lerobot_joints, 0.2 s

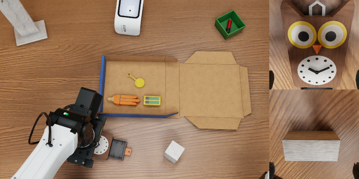R joints -27 121 99 -67 0 26, 363 -437 87, 0 -1 -100, -80 -60 1, 93. L joints -18 72 36 -54 0 -93, 166 195 56, -1 -1 -100, 97 -24 0, 93. Camera 35 39 905, 32 3 -95, -1 -100 -4
{"right_j1.pos": -26.9, "right_j2.pos": 120.9, "right_j3.pos": 98.8, "right_j4.pos": -67.2, "right_j5.pos": 0.1, "right_j6.pos": 25.9, "right_grip.pos": 99, "left_j1.pos": -18.2, "left_j2.pos": 72.5, "left_j3.pos": 36.4, "left_j4.pos": -53.9, "left_j5.pos": 0.3, "left_j6.pos": -92.7, "left_grip.pos": 99}

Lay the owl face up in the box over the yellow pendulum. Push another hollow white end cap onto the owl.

{"right_j1.pos": -26.8, "right_j2.pos": 120.9, "right_j3.pos": 98.4, "right_j4.pos": -66.8, "right_j5.pos": 0.1, "right_j6.pos": 25.7, "right_grip.pos": 100, "left_j1.pos": -17.7, "left_j2.pos": 72.1, "left_j3.pos": 36.2, "left_j4.pos": -53.8, "left_j5.pos": -0.2, "left_j6.pos": -92.5, "left_grip.pos": 100}
